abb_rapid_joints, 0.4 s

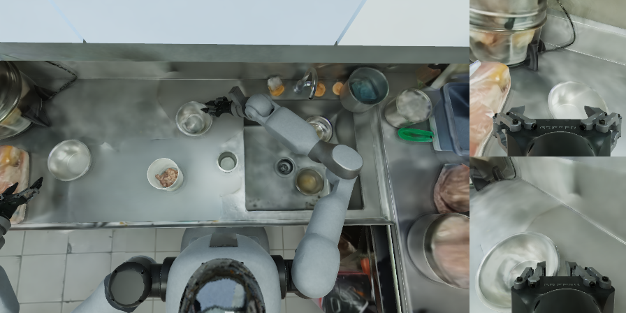R joints 4 64 -60 72 76 -29 -17, 616 84 41, 28 72 -64, 83 -52 -21, 34. L joints 155 -43 -109 -92 -76 32 35, 287 697 154, 78 0 -62, 17 -96 21, 101. Camera 152 -5 1147, 21 -3 -98, -1 -100 3
T_ROB_R: MoveAbsJ [4.1,64.1,-59.7,71.5,76.1,-29.4,-17.1], vmax, fine, tool0;
T_ROB_R: g_MoveTo 33.8;
T_ROB_L: MoveAbsJ [155.3,-43.1,-109.4,-92.4,-76.3,31.9,34.9], vmax, fine, tool0;
T_ROB_L: g_MoveTo 100.9;

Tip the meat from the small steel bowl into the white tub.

T_ROB_R: MoveAbsJ [11.1,56.2,-62.3,80.8,82.4,-31.6,-16.0], vmax, fine, tool0;
T_ROB_R: g_MoveTo 73.5;
T_ROB_L: g_MoveTo 101.8;
